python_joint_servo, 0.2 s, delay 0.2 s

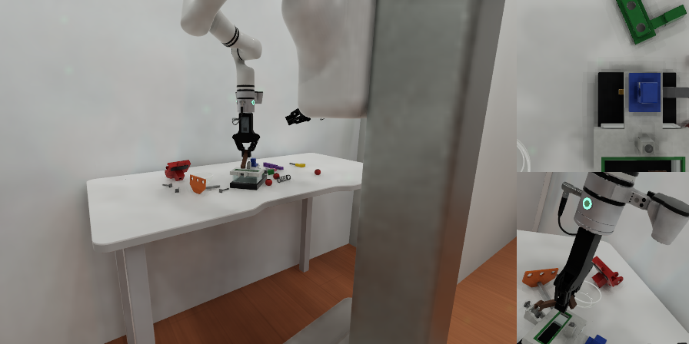R joints -3 68 -138 -114 -1 -7 16, 300 -109 223, 58 69 -43, 81 -45 38, 23. L joints -76 -94 -29 -74 -81 70 161, 314 75 114, 0 -1 -100, -77 -64 0, 13. Camera -428 576 273, 78 -58 -24, -60 -80 0
right.servo_j([-0.057, 1.185, -2.403, -1.987, -0.019, -0.118, 0.279])
right.gripper.move(0.023)
left.servo_j([-1.333, -1.634, -0.508, -1.286, -1.417, 1.220, 2.804])
left.gripper.move(0.013)

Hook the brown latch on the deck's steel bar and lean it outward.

right.gripper.move(0.024)
left.servo_j([-1.326, -1.652, -0.496, -1.269, -1.406, 1.208, 2.823])
left.gripper.move(0.000)
